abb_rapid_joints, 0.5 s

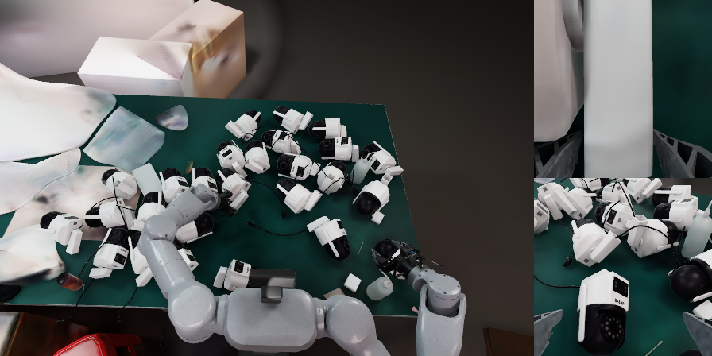R joints 15 56 -9 -127 55 31 51, 256 -396 322, 76 33 -56, 40 -92 0, 82. L joints 13 -53 29 -58 -78 17 -31, 525 172 23, 25 -48 -84, -77 -63 13, 48. Camera -112 27 1341, 53 -1 -85, 3 -100 3
T_ROB_R: MoveAbsJ [14.7,56.1,-8.7,-127.5,54.7,31.3,50.6], vmax, fine, tool0;
T_ROB_R: g_MoveTo 82.1;
T_ROB_L: MoveAbsJ [13.5,-52.6,29.1,-57.9,-77.8,16.7,-31.2], vmax, fine, tool0;
T_ROB_L: g_MoveTo 47.9;

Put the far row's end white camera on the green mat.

T_ROB_L: MoveAbsJ [13.8,-52.5,29.0,-57.7,-78.0,15.8,-31.3], vmax, fine, tool0;
T_ROB_L: g_MoveTo 6.5;
